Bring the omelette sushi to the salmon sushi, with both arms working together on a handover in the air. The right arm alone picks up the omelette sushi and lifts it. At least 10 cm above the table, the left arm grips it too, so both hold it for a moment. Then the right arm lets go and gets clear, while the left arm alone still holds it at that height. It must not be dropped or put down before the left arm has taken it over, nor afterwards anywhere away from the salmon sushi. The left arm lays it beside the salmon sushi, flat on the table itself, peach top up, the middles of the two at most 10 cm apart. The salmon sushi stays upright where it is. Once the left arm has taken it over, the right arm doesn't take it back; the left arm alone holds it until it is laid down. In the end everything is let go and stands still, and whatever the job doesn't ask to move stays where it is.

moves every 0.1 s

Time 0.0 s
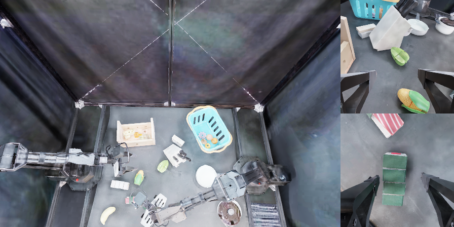C564 R476775249475596516559502580064 L457752303586550507479522595064

R500485500 L498497496505504501500
R500470500 L497493492511508503500
R498468499 L498492492510508502500
R496459498498500502500 L500490493510507501500
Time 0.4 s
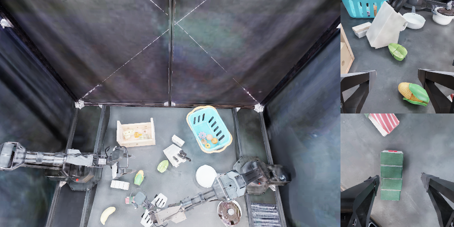C564 R477772249479596517560499580064 L455752300584554505486513598064

R495449498497500502500 L502487494510508500500
R495441498497500502500 L502485493511508500500
R495454499498500503500 L502488495508506499500
R497455504497501502500 L502487495508506500500
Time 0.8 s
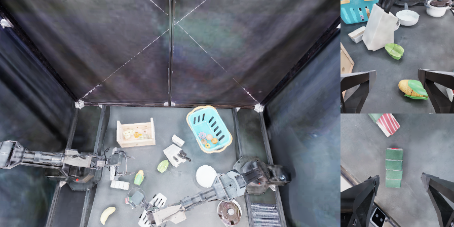C564 R477760249481597515561500579064 L454750298583555503495502600064

R498451507497501501500 L502486495509507500500
R499447510497501501500 L502485492510509500500
R502454519497502501500 L501484491512511501500
R506463526497502500500 L500483489513512502500
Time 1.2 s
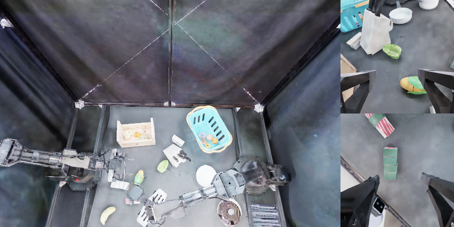C564 R478748253484598513562500578064 L453748296582557502507487599064

R508468534496501500500 L499482488513513503500
R510473539496501501500 L499482487514513504500
R512482540497501500500 L499483488513513504500
R512487539497502500500 L499482488514514504500
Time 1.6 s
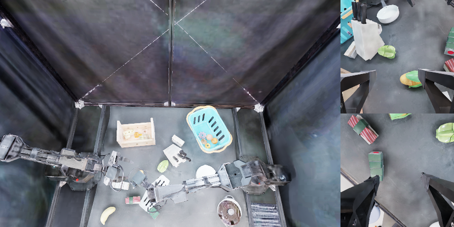C564 R481743266487599510564501577064 L451744292578563499525471592064

R512489538497501500500 L499482488513514504500
R512489538497501500500 L499483487512514504500
R512488539498501500500 L499484487512514504500
R512489539498501500500 L499484487512514504500
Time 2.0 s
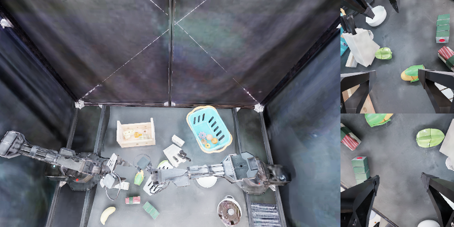C564 R486742279490599507566501575064 L449741288573568497543458580064

R512491539498501500500 L498486487512514505500
R512491539497502500500 L498486487512514506500
R512491539497502500500 L498487487511514507500
R512491539497501500500 L498488487511515506500
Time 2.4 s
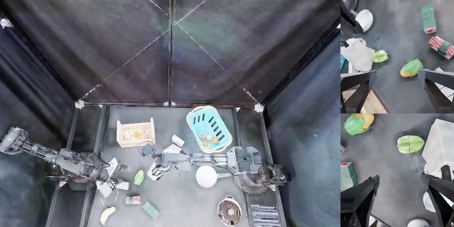C564 R490742292493600505568501574064 L448739284567574496559451565064

R512491539498501499500 L498488487511515506500
R512492539498501499500 L498489487511514507500
R513492538498502499500 L498489486511515507500
R513492538498502499500 L498489486510515507500
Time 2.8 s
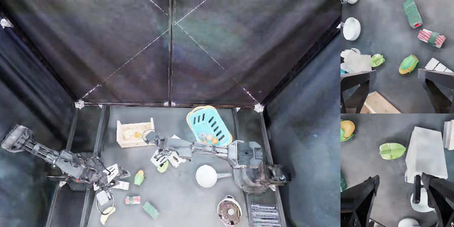C564 R494742305496600502569501572064 L446737280558581496574449544064

R513492539498501499500 L498490487510515507500
R512492539498501500500 L498491487510514508500
R512492538498502500500 L498490487510514508500
R512492539498502499500 L497491486510515508500
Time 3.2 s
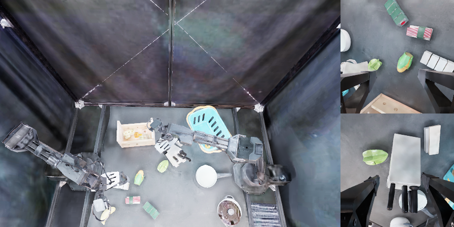C564 R500742321500600499571501570064 L444735276547588498587454519064

R511492539498501499500 L497491486509515508500
R510494539498501499500 L497492486509515508500
R510500539498502499500 L497491487509515508500
R509503539498502499500 L497492487509515508500
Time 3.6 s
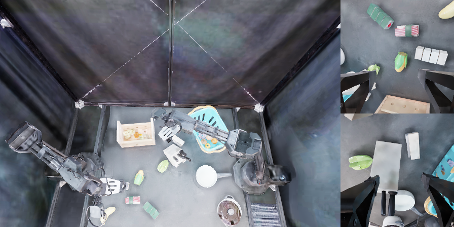C564 R505741334503600496573501569064 L442734272537593502593463496064

R508511535498501499500 L497493487509515509500
R508518532498501498500 L497493486509515509500
R504527523498501498500 L497493487509515509500
R502534516498501498500 L497492487509515509500
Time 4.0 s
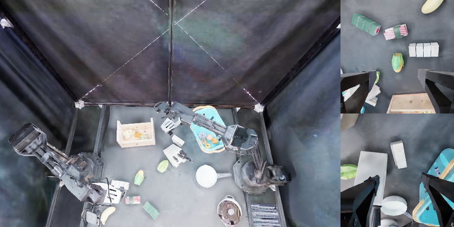C564 R508748344506600494574500567064 L441733268527596508593476473064

R500536507498501498500 L497493488508513509500
R500532503 L497494489506511508500
R499527501 L498494490505509506500
R499516501499500500500 L499494493503506503500
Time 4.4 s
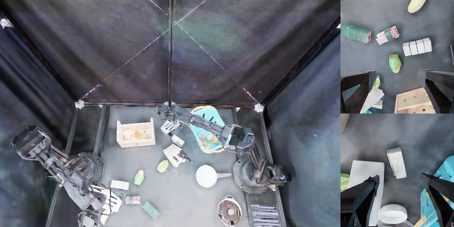C564 R508759345507599493575499566064 L440733265519597514591489460064

R499513500 L499494494502505503500
R500514501499501499500 L500494495501505503500
R500514501 L500494496502505503500
R500512501 L500494495501504502500
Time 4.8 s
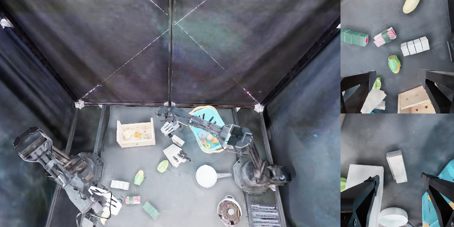C564 R508763345509599492575499566064 L439732264516597517589494454064

R499510501 L499495495501504502500
R499509501499501500500 L500494495501503501500
R500509501 L500495496501503502500
R500509501 L500495496501504502500
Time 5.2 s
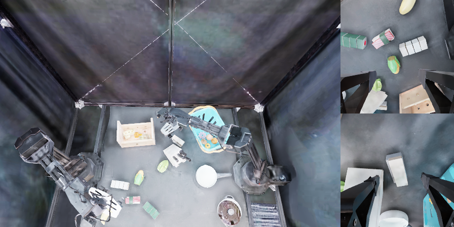C564 R508766345509599492576499566064 L439732263513597519587498451064

R500506501 L501495497
R500504501 L501495497
R500502500 L501495498
L501495498
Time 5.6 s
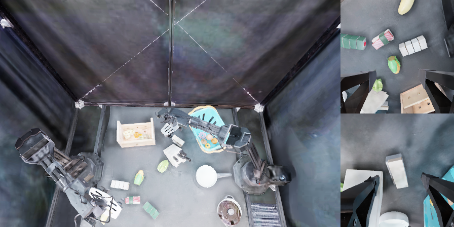C564 R508767345509599491576499565064 L439732262513597519586499449064

L500496499
L500497500
hold
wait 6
R499511494500499499500
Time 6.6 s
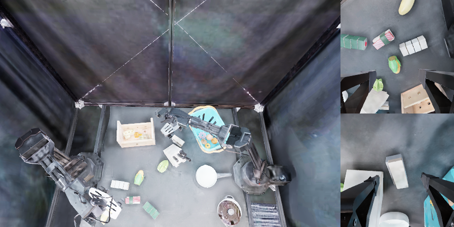C564 R508768345509599491576499565064 L439731262513597519586498449064

R499520490
R498519489
R498518491
R497517494
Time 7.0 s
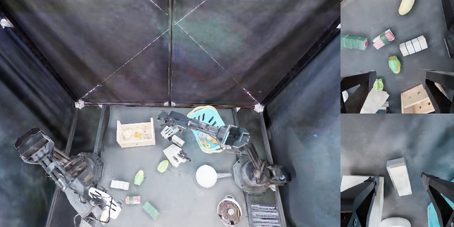C564 R508774343509599491576499565064 L439731262513597518586498449064

R498517495
R499515496
R499510496
R498508496
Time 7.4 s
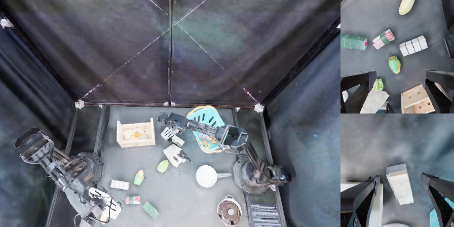C564 R508779343509599491576499565064 L439731262513597518586498449064

R498508496
R499509495
R499509495
R499508495
